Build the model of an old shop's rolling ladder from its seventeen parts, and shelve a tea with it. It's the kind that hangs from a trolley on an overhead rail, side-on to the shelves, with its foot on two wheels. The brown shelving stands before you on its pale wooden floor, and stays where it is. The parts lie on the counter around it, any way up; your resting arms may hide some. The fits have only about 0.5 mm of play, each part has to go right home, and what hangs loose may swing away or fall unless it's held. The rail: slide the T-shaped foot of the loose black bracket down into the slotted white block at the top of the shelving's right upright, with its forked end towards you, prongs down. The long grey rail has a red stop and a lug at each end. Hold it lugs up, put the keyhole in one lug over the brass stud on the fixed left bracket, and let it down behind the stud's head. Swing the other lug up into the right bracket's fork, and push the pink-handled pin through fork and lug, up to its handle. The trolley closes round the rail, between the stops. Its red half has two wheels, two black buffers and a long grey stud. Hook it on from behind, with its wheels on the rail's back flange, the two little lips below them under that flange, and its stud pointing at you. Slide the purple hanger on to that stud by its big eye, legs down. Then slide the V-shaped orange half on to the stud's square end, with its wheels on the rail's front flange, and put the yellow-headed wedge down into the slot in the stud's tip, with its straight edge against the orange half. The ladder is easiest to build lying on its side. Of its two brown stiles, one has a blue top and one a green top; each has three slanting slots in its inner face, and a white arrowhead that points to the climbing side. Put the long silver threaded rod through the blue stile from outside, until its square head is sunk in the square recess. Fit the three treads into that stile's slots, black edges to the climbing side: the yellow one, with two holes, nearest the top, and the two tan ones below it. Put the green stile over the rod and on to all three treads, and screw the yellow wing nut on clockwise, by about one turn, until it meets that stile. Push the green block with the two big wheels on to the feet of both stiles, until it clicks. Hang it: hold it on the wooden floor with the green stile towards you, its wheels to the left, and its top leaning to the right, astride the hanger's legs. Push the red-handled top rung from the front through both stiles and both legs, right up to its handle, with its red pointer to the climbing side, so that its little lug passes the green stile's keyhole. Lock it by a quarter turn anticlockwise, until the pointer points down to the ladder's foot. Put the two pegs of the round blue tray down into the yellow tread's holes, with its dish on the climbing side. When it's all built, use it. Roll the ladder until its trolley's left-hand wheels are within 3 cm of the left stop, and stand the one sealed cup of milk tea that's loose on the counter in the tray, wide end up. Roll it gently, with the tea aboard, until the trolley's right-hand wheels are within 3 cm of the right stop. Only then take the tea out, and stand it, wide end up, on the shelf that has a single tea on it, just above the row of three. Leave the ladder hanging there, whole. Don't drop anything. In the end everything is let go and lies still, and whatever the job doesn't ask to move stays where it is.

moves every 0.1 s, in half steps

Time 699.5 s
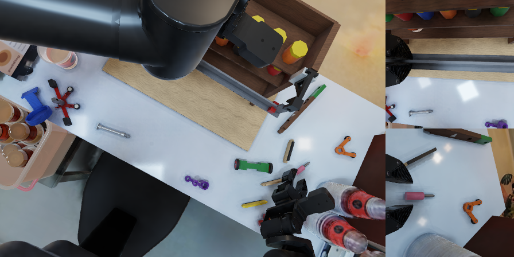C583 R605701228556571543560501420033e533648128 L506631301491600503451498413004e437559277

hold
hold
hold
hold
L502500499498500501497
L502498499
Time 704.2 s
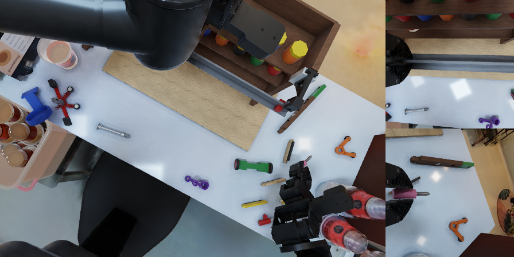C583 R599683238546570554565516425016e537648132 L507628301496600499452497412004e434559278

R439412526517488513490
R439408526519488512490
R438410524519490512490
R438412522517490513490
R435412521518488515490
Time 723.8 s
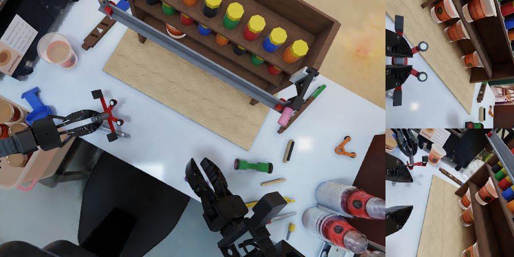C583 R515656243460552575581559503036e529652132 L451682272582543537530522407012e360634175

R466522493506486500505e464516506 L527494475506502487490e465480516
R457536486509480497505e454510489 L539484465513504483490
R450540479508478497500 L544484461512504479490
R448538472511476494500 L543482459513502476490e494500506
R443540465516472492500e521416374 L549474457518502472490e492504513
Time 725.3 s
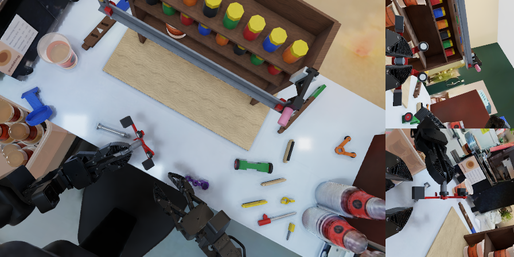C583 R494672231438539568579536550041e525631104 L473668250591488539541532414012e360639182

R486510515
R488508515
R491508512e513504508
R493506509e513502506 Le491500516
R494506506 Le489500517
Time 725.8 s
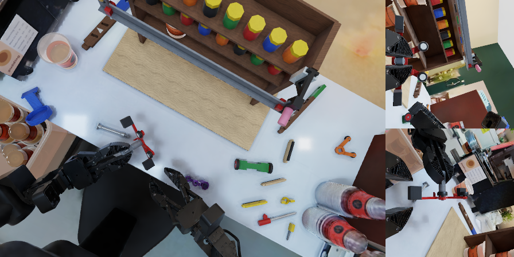C583 R491674234438539568578536550041e527633107 L473668250591488539541532415012e359639183

R494504506
R494506506
R494506508
R498504505
hold
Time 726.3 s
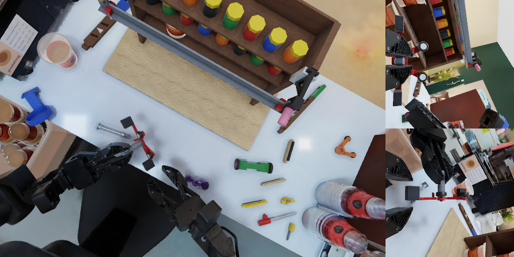C583 R490675235438539568578536551041e527635108 L474668250591488539541532414012e358639184

hold
hold
R489508512501502497500
R478514521501502496500
R477506514
R484504514
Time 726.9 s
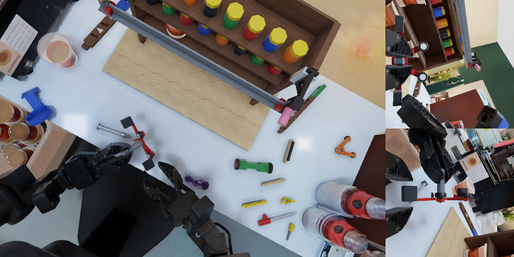C583 R487677238439540569580534550041e526637110 L474668250591488539541532414012e358639184

R486508515
R486508515
R489506512
R493504509
R494504508
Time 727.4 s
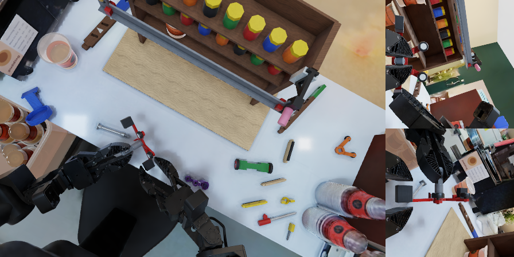C583 R484678241439540569579534550041e526640113 L474668250591488539541532414012e358639184

R494504508
R493504509
R493506509
R496504506
R499502503500500500460
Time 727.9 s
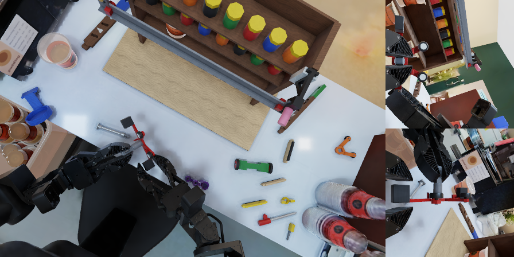C583 R483679243439540569579534550036e526642115 L474668250591488539541532414012e358639184

R500500500500500500460
R500500500500500500470
R500500500500500500474
R500500500500500500474
R500500500500500500474
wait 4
L500500500500500500514
L500500500500500500514
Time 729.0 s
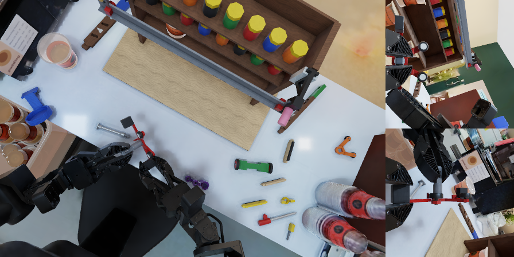C583 R483679243439540569579534550027e526642115 L474668250591488539541532414016e358639184

L500500500500500500512
L500500500500500500505
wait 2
L500502500
L500502500
L478504493
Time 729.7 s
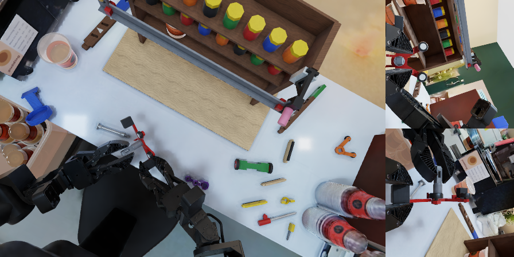C583 R483679243439540569579534550027e526642115 L473667249591487538541532414024e357639184

L459506485
L447514481
L446514479
R520494503501496497490 L467510490497508503500
R538488506504490494490 L490506501495514504500
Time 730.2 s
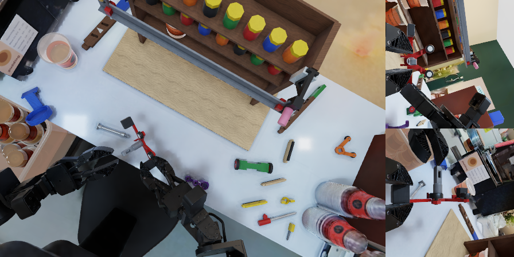C583 R483679243438539568578535551027e527642115 L463669245592488536538531413024e352634185

R562482512507486489490 L518496521494524502500
R570478513509484488490 L539492533491532503500
R553484513507490491490 L532490525497520503500
R553484511506490494490 L531488523497522503500
R558478509508486493490 L537490527489530506500
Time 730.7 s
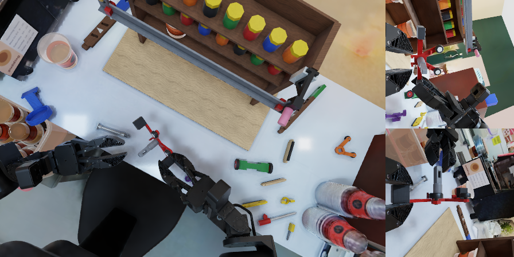C583 R498674245432540561573526564027e538640121 L471668252599494513515525404024e348637203

R553484513507492491490 L527486529496520501500
R551484512506490492490 L526486525494522502507
R561478510507484491490 L532490531490530508507
R553484513507490491490 L523486530498522505505
R551484512506492492490 L523482528495522504505e518512551
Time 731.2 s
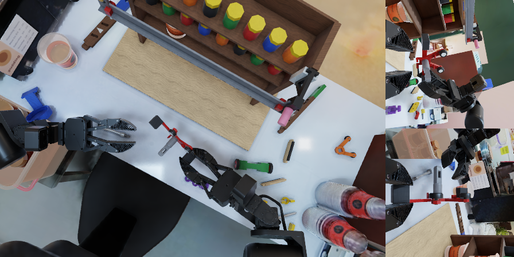C583 R510670247428541556567517572027e547637126 L477664258600497492492519402031e349639221

R558480509507486491490 L528486531490528508500e524514563
R551482512506490494490 L521484531495518504500
R526494508 L519484529494522506505
R505496502 L522484533489532510500
L522470545491532510507
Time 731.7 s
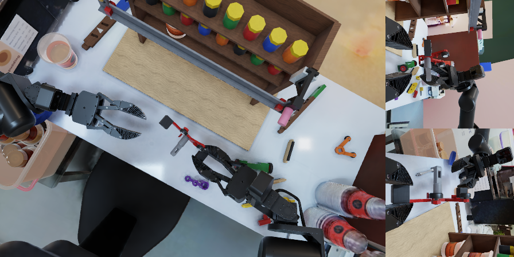C583 R518668249427542554563513576027e552636129 L483660265594502467467508406037e356641237

L521472541489532510505
L518474538488532513500
L515472537488532513500
L512474534488530513500
L511476532488528513500
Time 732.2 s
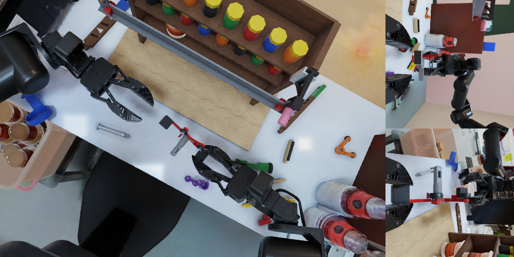C583 R518667249427542554563513576027e552636129 L486654273579507440440492420041e369641255

L517486511493516509500
L522494496
L518502485e513512493
L514502486e510512492
L511500490
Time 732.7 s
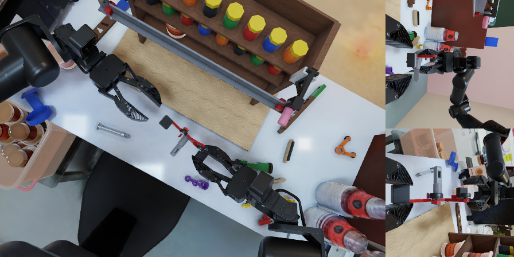C583 R518667249427542553563513576027e552636129 L490653272576508436437489423041e375642258

L509502495
L508502493
L508502493
L508502493
L508502493
